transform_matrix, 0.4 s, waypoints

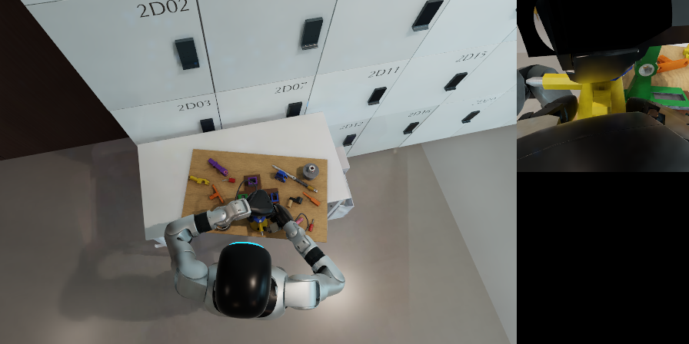R 237 -15 49, -26 90 -35, 96 28 1, 48, tips -29 55 137, -30 112 129, -55 42 57. L 232 -23 113, -31 -6 -95, 30 -95 -4, 42, tips 30 53 129, 32 103 127, 56 43 50. Camera -14 -21 1181, 36 2 -93, 8 -100 1
right matrix: -0.101 0.961 -0.257 0.237 0.333 0.276 0.902 -0.015 0.938 0.005 -0.347 0.049; gripper: 0.048; thumb: -0.029 0.055 0.137; index: -0.030 0.112 0.129; middle: -0.055 0.042 0.057
left matrix: 0.902 0.302 -0.308 0.232 0.299 -0.953 -0.059 -0.023 -0.311 -0.039 -0.950 0.113; gripper: 0.042; thumb: 0.030 0.053 0.129; index: 0.032 0.103 0.127; middle: 0.056 0.043 0.050

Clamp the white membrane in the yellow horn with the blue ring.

right gripper: 0.000
left matrix: 0.902 0.303 -0.309 0.232 0.300 -0.952 -0.057 -0.022 -0.311 -0.041 -0.949 0.105; gripper: 0.000; thumb: 0.030 0.054 0.129; index: 0.032 0.104 0.128
